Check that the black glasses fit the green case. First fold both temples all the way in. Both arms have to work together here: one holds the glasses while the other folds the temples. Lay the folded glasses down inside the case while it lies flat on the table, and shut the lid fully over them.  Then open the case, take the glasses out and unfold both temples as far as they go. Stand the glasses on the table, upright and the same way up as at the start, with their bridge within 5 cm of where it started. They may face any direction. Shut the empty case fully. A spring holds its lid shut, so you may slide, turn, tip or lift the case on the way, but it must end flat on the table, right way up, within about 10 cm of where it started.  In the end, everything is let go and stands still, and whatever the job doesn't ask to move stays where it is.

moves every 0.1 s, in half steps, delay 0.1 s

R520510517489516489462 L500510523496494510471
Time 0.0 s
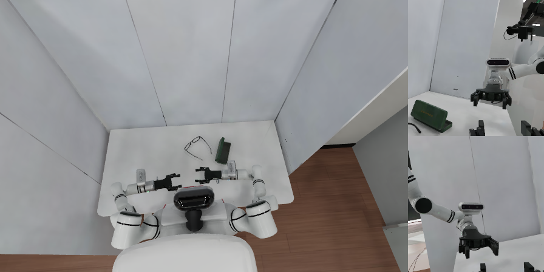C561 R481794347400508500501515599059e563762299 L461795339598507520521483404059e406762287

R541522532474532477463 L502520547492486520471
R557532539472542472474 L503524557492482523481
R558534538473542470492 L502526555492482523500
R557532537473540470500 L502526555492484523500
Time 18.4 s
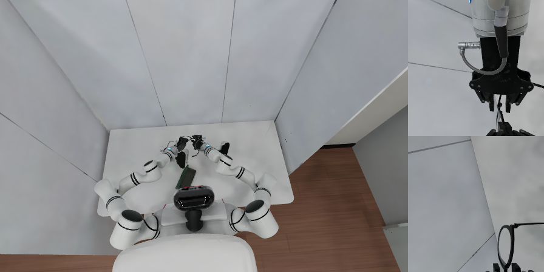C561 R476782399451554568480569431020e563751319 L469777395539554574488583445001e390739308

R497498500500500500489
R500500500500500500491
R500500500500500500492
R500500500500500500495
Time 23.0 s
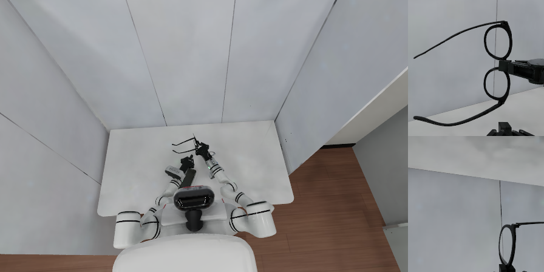C561 R481787397446500584416500446005e559765291 L475808384541522589591500458000e416767269

hold
L493508524499502501500
L486518548497504503500
L485496547504502501500
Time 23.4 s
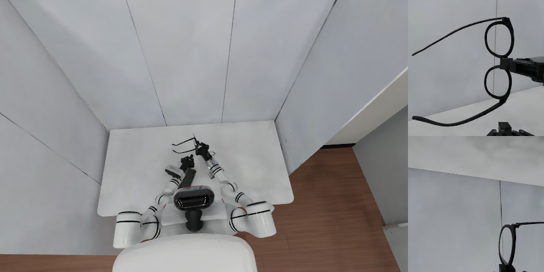C561 R481787397446500584416500446005e559765291 L475810386542523588590500457000e415767272

L490472533510500499500
L499442516514500494500
L503426503517500491500
L517434503517500491500
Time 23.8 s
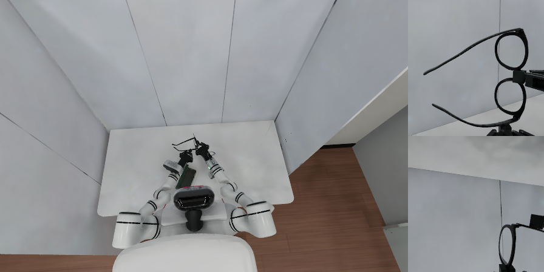C561 R481786397446500584416500446005e559765291 L474802392543515589590501457000e412766278

L528460506511500494500e509500511
L537478508506500497500e516502521
L535488513
L520498508
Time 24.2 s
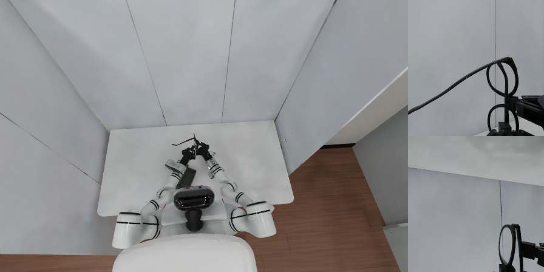C561 R482787397446500584416500446005e560765291 L478795393543508590590502457000e413766279

R497498497 L513496501
R493500496 L484492482
R494502497 L463488463503502497500
L466456455513500493500
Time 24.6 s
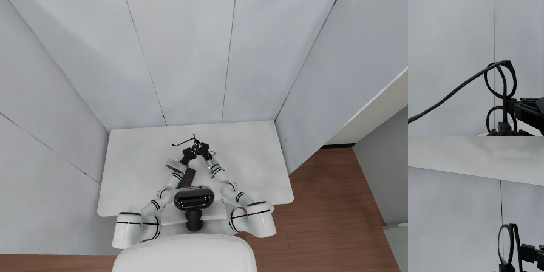C561 R481786396446500584416500446005e560765291 L478793392544507590590501456000e413766278

R506500503 L479420453523498491500
R504498501 L498392467527500487500
R503498503 L499396484527500487500
R504498501 L496408507523500489500
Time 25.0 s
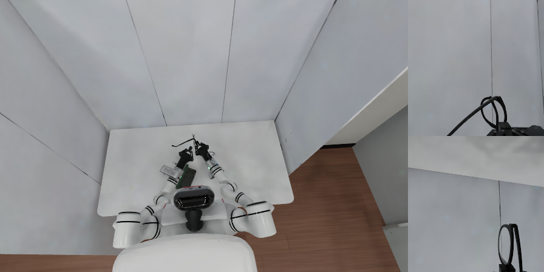C561 R481787396446500584416500446005e560765291 L475776384543490589590501456000e407765273

R504500501 L496420521520500491500
R501500501 L487462535510498496500e487490547
L486500542500500500500e485488550
L492544528489500506500
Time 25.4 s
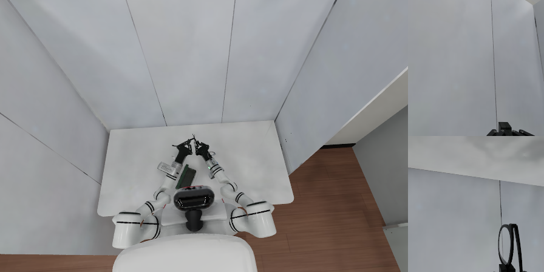C561 R481787396446500584416500446005e560765291 L474765389542478588590501457000e406764278

L500562511486500509500
L506556500486500506500
L517540503489500503500
L533536507490500504500
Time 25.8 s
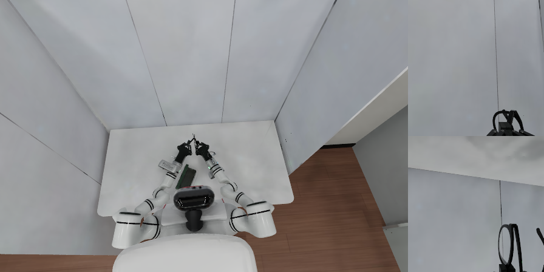C561 R482787397446500584416500446005e560765291 L474775392543488589590501457000e407764281

L537526511492500503500
L535506513
L518498510e509498520
R496500496 L508500503e499496516
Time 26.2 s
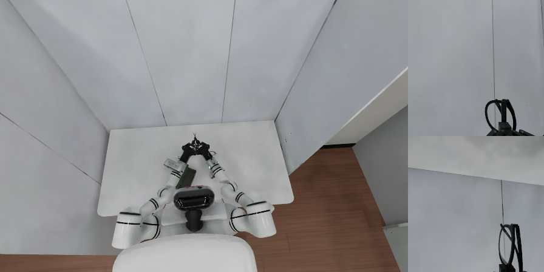C561 R483786397447500585415500447005e560765291 L480778394543492590590501457000e410765282

R491500494 L480504483
R491500494 L457510463
L459532456493498504500
L476544462489498506500
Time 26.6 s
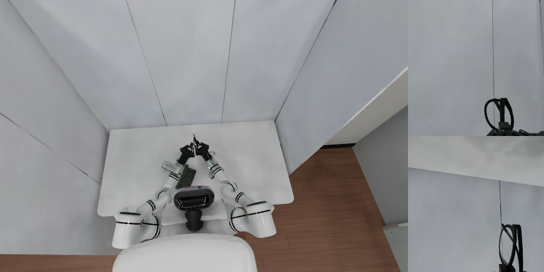C561 R481787396446500584416500446005e560765291 L476779389544492590590501456000e407764280

L493544465487500504500
L493530479493500504500
L494526486493500504500
L496528490493500504500
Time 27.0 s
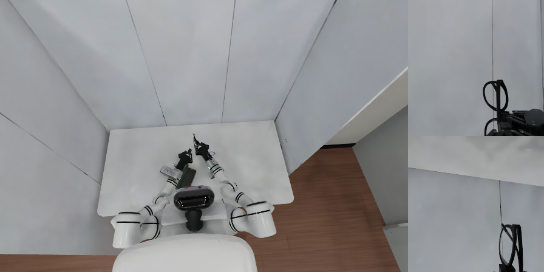C561 R481787396446500584416500446005e560765291 L474786384544499590590501456000e405764274

L494528492493498501500
L496522493493498501500
L499518493e492496506
L499514496497500500500e490496510
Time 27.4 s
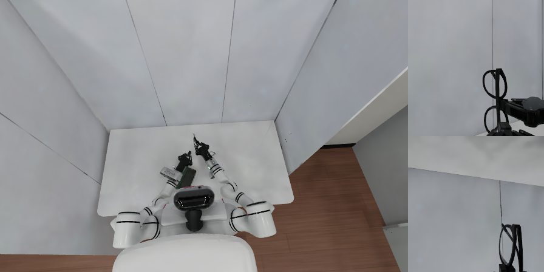C561 R481787397446500584416500446005e560765291 L474791382543504590590501457000e404764273

L496514499496500501500
L494512497
L496512496
L497510497
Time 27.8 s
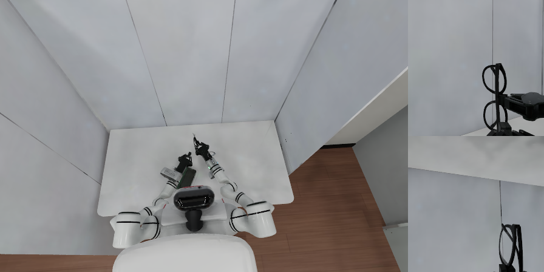C561 R482786397446500584416500446005e560765291 L473793381543506590590501457000e404763274

L499504499
hold
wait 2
R506520469513478470500 L467512490496512510500
R511540438524456442500 L433524479494524520500
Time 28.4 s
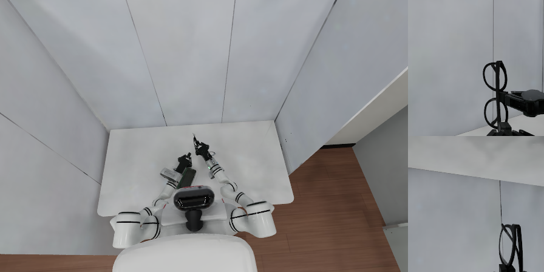C561 R481787395444500583417503444005e562764292 L473794380545507589589501455000e401761275

R525556429532448428500 L405532479497530528500
R522554429534448426500 L409532478499532530500
R513554428535448428500 L418532480502532533500
R505556429537448432500e548426562 L431534476502532533500
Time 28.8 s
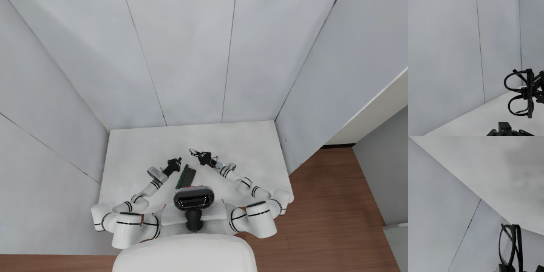C561 R483797380422517560454549426005e579752301 L457801375560519578577512438000e383748283

R497564429539446432500e527436564 L453540473504532535500
R488564432539446432500 L472546472509532537500
R477568429542446435500 L497556466510534538500e500490517
R473574428544446436500 L511562463510534541500e504500510
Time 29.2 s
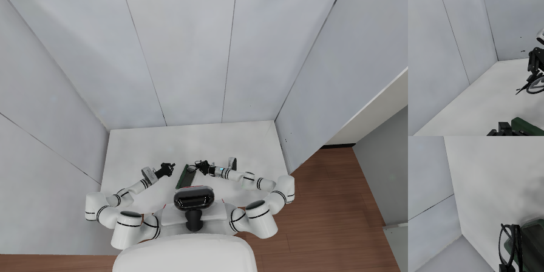C561 R480810365418543537513578439005e584741313 L449811369570533563556531423000e378738292

R469576429542444438500 L523570460511534545500
R463570429544444439500 L527574459511536545500
R476538459527466465500e463506526 L518542476506522525500
R490510484507490490500e489510500 L508512494503506506500
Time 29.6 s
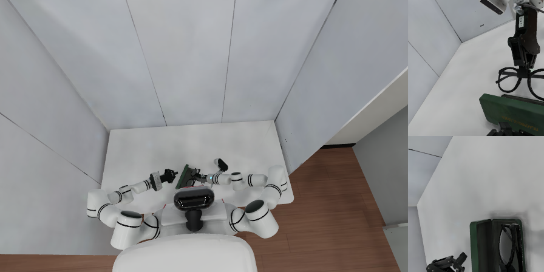C561 R474824352429567524563575478005e577738322 L452824361571550550524549416000e379738295

R506504503494506500500 Le501506493
R506506500
R503504500
R503502500
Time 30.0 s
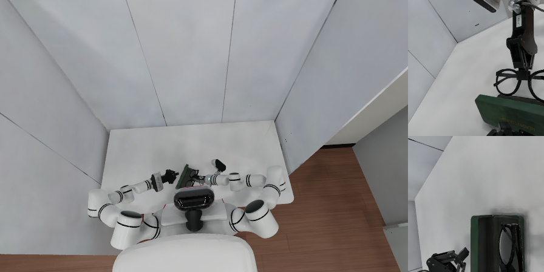C561 R474824351430568524564574479005e575739323 L453825361571550549523550416000e380738295

hold
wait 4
R482518507
R460534514
R451534507
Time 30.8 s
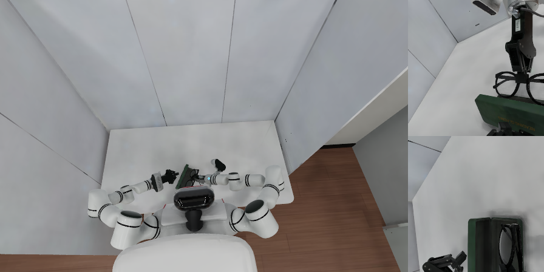C561 R473827353431569525565573478005e573740323 L453825360571550549523550416000e380739295

R452528503e458534494
R470528502e469530489
R479524499496506504500
R490516496499502501514
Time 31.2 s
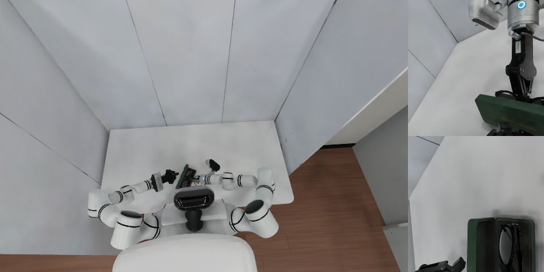C561 R466834354431568524565573479005e566746323 L453825361571550549523550416000e380739295

R493504496499500501509e493500501
R497500497500500500505
hold
hold
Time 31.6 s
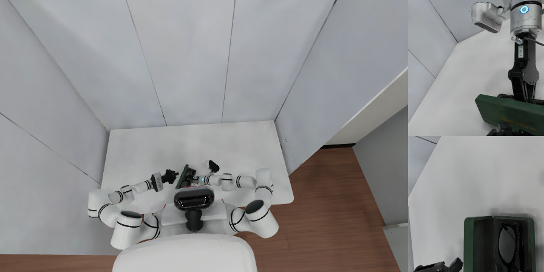C561 R465835354431568524565573478013e564747322 L453825361571550549523550416000e380739295

hold
R504494499
R510488496
R521484496
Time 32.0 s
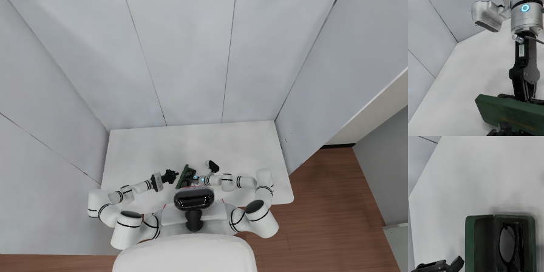C561 R465834353431568524564573478013e565747322 L453825361571550549523550416000e380739295

R527484499
R535474496
R542464491
R533478496
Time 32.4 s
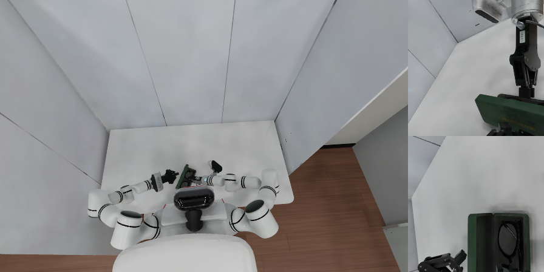C561 R469829351430568524564574479013e571745321 L453825361571550549523550416000e380739295

R518496504
R506502503
hold
hold
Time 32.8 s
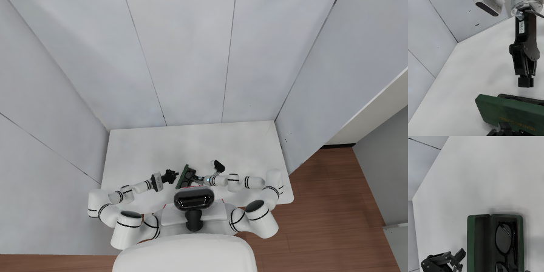C561 R472827351431568524564573478013e574743320 L453825361571550549523550416000e380739295

L520504494500504500500
L540508489
L552508484
L552508481500502500500
L545518480
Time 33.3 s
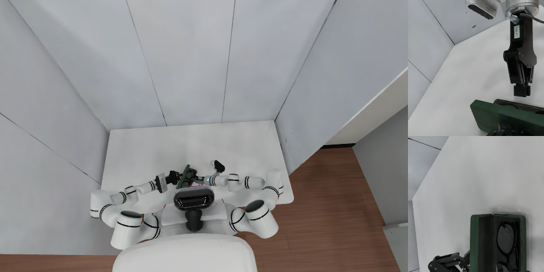C561 R473827351431568524565573478013e575743320 L460826359572550548521550416000e382741294

L541524481
R506514500501500510495 L497518500
R510524496506502517495 L459510516
R513532490506502517494e507534456 L445504524
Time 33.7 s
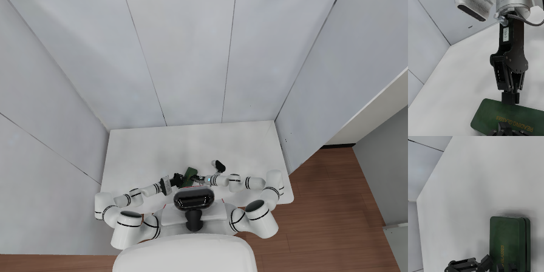C561 R474829352428565526561576480009e575744318 L463830357572551548521549416000e384745293

R501518487501500516495 L465500516
R497514494500502514500 L484512507
R494514494503500511500 L496520501
R494516492503500508500 L503522497
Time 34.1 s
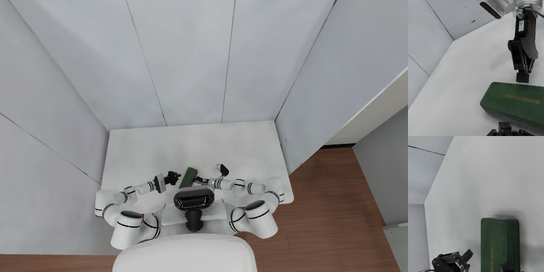C561 R475833351423557529554582481000e575749313 L455833360571551549521550416000e385744296

R494512494501500507500 L504516499
R494510494501498507500 L504514499
R494506494501498507500 L507510499
R494506494 L506510500
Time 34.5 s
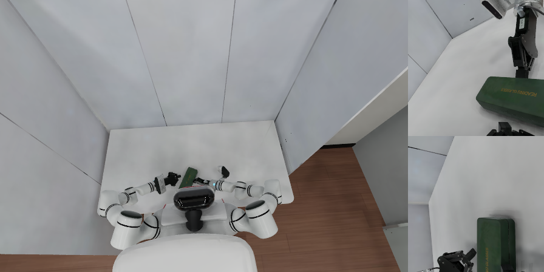C561 R475835351420553530550585482000e573752311 L455836360571551548521550416000e388747296

R496510493499500504500 L503510500
R496512493500500506500 L503510500
R494504494 L504506499
R493500493 L507500499
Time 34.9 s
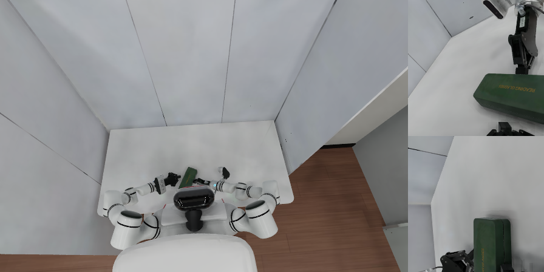C561 R476837351419550530547586482000e572753310 L455839360571551548521550416000e391749297

R494498494 L506498500
R496500496 L503498500
R496500496
R496500496 L504498499
R496498496
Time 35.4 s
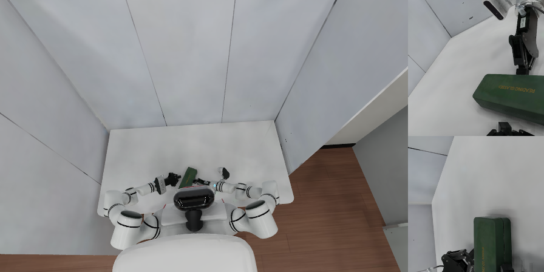C561 R475837351419550530547587482000e571754310 L455839360572551548521550416000e391750297

hold
hold
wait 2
R500502500 L511504497500502500500
R499504499500504500500 L525506494500504500500
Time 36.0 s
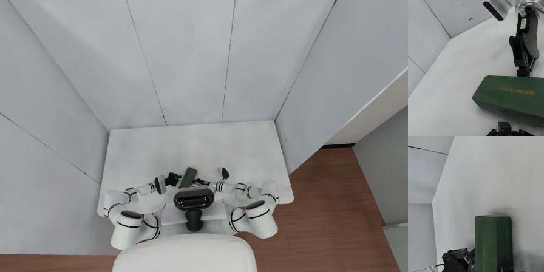C561 R475837350418549530546587483000e571754309 L456839360572551548521550416000e391750297

R494504500 L527504493
R490500501 L518500493
R493498504 L507500496
R496498504 L506500497
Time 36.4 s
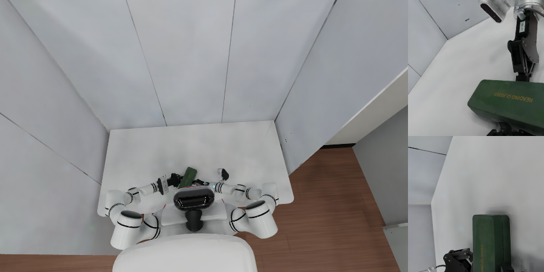C561 R474838350419550531547587482000e571755308 L459840359572551547519550416000e392750297

R493488504 L506500497
R492478506 L506500497
R490470507 L506498497
R492474509 L507496496
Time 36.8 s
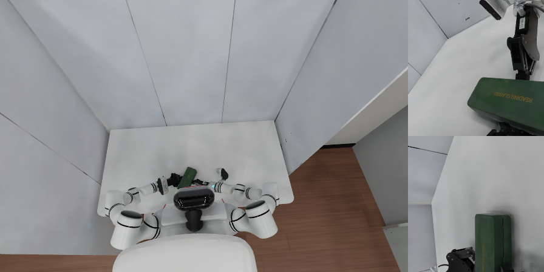C561 R473836350419550531547587482000e572754308 L459840359572551547519550416000e392750297

R492478509 L507496496
R492482509 L507496496
R492482509 L506496497
R490482507 L507496499
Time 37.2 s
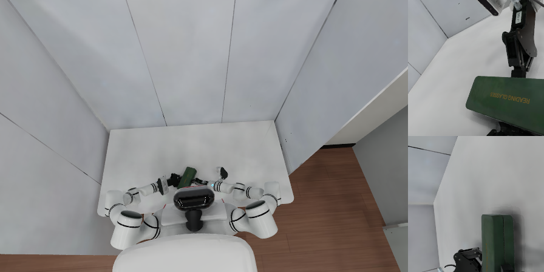C561 R472833350419550531547586481000e573753309 L459840359572551547519550416000e392750297

R490484507 L507496499
R494488506501500501508 L504496499
R500490506500500500508 L504496499
R501492504500500500513 L506496500
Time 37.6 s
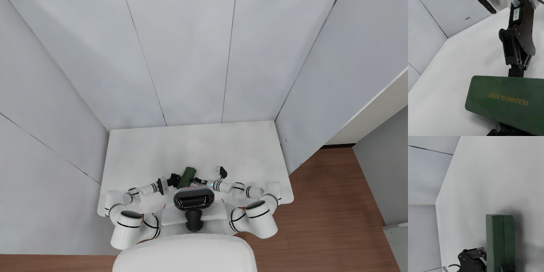C561 R471831351419550531547587482002e574753309 L459840359572551547519550416000e392750297

R503494503501500501510 L506496500
R501496504501500501507 L504498499
R500496503 L504498499
R500498503 L503498500
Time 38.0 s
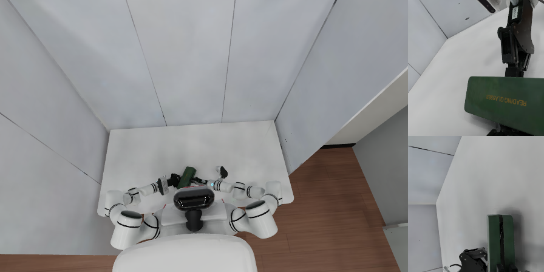C561 R472831351419550531546587482012e574752309 L459840359572551547519550416000e392750297

R500498503 L503498500
R497496503 L503498500
R497496503 L503498500
R497498503
R499496504
R499496504
R497496503
R497496503
R499496504
R499496504
R497496503
R497494503
R497494503500500500510
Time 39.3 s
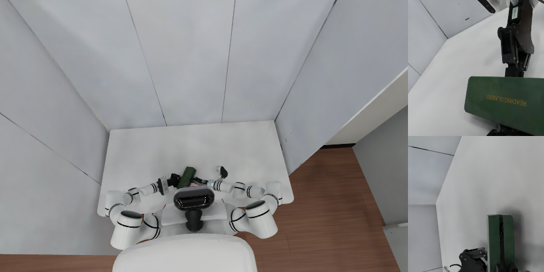C561 R472831351419550531546587482012e574752309 L459840359572551547519550416000e392750297

R497492503500500500509
R496492504500500500517
R496490504501500501512
R493492504501500501519
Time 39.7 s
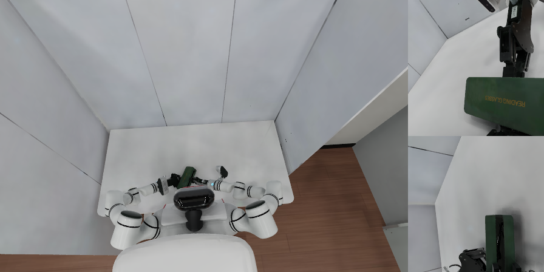C561 R472830351419551531547586481026e575752309 L459840359572551547519550416000e392750297

R492494503501500501514 L503498500
R490494504501500501520 L503498500
R489496503500500503513
R490496501499500501507 L503498500
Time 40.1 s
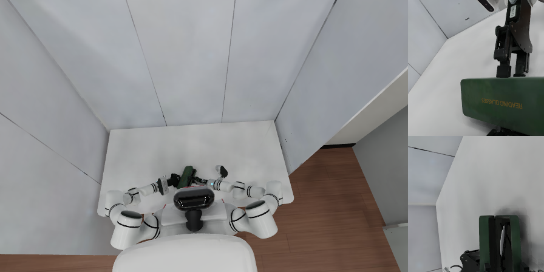C561 R472830352419550531547587482049e575752309 L459840359572551547519550416000e392750297

R492496500 L503498500
R496494499494500486500 L503498500
R500490497489500472500 L504498499
R503488497489498469500 L499498501
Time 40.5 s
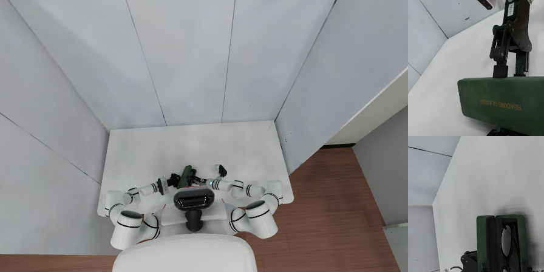C561 R471829352423556530552583479054e575751311 L459840359572551547519550416000e392750297

R506488497491498472500 L493498504
R511484500494500477500 L483496511
R513480501494500483500 L475498514
R524490499497500492500 L466504517
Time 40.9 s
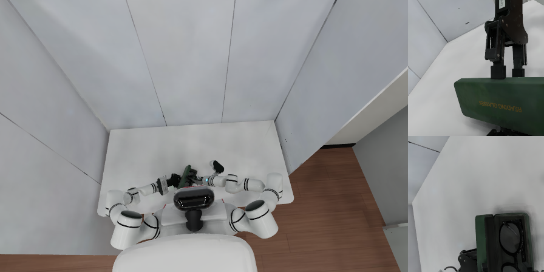C561 R471825350433570525565572474054e575746317 L460838359574549546519550415000e393750297

R531496497 L459510516500498506500
R524508499500500497494 L458488517500498506500
R508514500500500497494 L459472516500496506500
R500512503500500500488 L452472520500496508500e455464492
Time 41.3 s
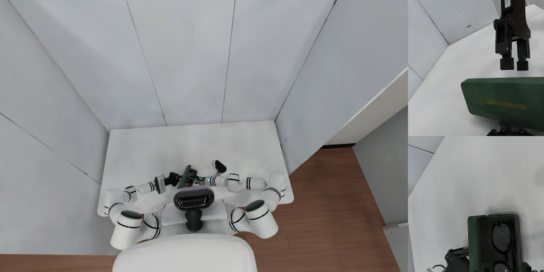C561 R476825350435572525567569474051e577744318 L458835359576548545519549415000e391749298

R497506500501500501488 L452492520499494510500
R497506500500500500488 L456500513500496508500
R497506500500500500488 L462496510499496507500
R499506501500500500488 L463494514499494507500
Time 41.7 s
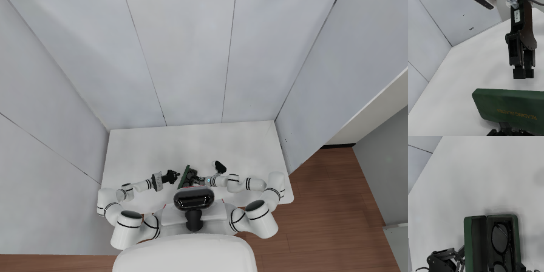C561 R476827350436572525567569474033e576745317 L454829361576548545519549415000e386744298

R497504500500500503488 L465498516500494508500
R499504501500500503488 L465500516500494508500
R500504500500500500489 L465500516501496507500
R499504499500500500493 L465500516500496506500
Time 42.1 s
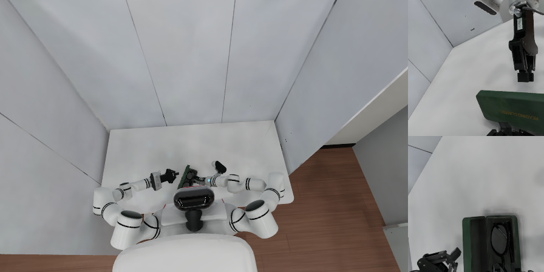C561 R476828350435572525567570474018e576745317 L453826361575548545519549415000e383741297

L468500516499496507500
R499502501 L470502513500496508500
L472508511500494508500
L472512511500494506500
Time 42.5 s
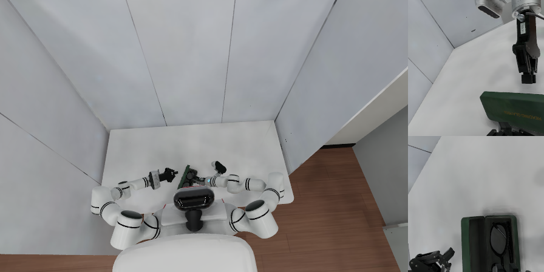C561 R476829350435572525567570474014e576745317 L452824362575548544518549415000e382739298

L472514511500494506500
L473514510499494507500
L477512509499496507500
L480508509
